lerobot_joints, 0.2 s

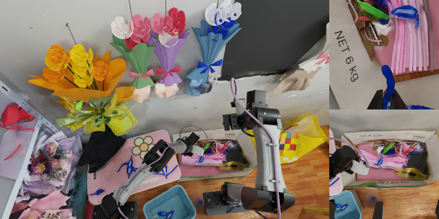R joints -14 75 89 -79 -6 -11, 272 -324 771, 44 -1 -90, -2 -100 0, 90. L joints -53 168 118 -16 0 61, 352 -185 297, 25 -32 -91, -87 34 -36, 6. Camera -93 12 1455, 57 -3 -82, -10 -99 -3
{"right_j1.pos": -13.6, "right_j2.pos": 74.6, "right_j3.pos": 89.2, "right_j4.pos": -79.0, "right_j5.pos": -5.6, "right_j6.pos": -11.0, "right_grip.pos": 100, "left_j1.pos": -52.6, "left_j2.pos": 167.9, "left_j3.pos": 117.6, "left_j4.pos": -15.7, "left_j5.pos": -0.5, "left_j6.pos": 61.1, "left_grip.pos": 7}

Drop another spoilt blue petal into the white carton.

{"right_j1.pos": -13.6, "right_j2.pos": 74.6, "right_j3.pos": 89.2, "right_j4.pos": -79.0, "right_j5.pos": -5.6, "right_j6.pos": -11.0, "right_grip.pos": 100, "left_j1.pos": -57.1, "left_j2.pos": 175.4, "left_j3.pos": 125.3, "left_j4.pos": -11.1, "left_j5.pos": 0.1, "left_j6.pos": 52.8, "left_grip.pos": 0}
